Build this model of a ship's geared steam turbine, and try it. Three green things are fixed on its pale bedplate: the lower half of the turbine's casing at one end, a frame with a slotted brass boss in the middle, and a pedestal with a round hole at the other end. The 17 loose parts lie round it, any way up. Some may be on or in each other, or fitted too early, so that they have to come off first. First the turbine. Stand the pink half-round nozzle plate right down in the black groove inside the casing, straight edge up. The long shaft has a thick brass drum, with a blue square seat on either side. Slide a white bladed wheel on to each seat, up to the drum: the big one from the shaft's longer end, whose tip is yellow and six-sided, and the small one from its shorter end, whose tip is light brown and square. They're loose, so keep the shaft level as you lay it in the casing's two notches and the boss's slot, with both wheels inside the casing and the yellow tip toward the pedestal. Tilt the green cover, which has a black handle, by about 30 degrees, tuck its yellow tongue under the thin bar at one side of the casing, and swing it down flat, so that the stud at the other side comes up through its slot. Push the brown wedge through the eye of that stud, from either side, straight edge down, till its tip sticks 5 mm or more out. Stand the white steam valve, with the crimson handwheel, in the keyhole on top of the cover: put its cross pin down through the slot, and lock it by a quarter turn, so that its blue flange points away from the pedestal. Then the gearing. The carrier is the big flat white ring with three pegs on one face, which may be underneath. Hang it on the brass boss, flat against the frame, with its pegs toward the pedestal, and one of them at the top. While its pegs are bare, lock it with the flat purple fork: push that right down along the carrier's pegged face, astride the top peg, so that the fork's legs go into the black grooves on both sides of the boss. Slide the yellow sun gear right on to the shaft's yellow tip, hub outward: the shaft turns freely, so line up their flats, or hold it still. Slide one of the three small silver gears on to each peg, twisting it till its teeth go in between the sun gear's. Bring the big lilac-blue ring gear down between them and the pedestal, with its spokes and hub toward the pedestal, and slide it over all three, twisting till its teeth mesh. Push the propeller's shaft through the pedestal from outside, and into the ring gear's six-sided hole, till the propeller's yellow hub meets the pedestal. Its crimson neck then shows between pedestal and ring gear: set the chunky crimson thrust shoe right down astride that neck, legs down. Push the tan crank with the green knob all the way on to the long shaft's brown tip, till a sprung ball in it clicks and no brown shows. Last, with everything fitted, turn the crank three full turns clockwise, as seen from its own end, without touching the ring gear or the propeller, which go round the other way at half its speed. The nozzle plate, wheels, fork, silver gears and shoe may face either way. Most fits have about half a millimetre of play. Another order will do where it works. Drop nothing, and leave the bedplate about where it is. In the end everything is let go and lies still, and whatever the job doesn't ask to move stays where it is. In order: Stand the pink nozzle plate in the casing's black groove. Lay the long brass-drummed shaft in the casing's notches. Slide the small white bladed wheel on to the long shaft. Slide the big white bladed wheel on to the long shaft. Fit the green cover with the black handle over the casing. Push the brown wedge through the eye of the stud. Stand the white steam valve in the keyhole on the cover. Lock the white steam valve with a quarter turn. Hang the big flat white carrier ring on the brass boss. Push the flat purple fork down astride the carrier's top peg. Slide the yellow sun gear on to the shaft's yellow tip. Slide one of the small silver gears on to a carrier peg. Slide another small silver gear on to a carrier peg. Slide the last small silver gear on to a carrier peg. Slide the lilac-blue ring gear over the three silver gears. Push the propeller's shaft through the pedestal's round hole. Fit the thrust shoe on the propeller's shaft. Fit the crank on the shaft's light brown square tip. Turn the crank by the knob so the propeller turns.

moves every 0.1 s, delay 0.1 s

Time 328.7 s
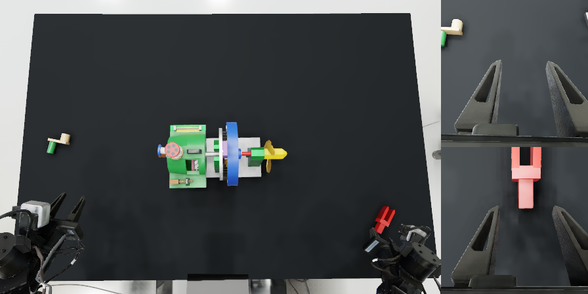C582 R610706220527585546585500448047 L416667247513562578599499484039

hold
hold
R501503501500500500485
R502505502500500500485
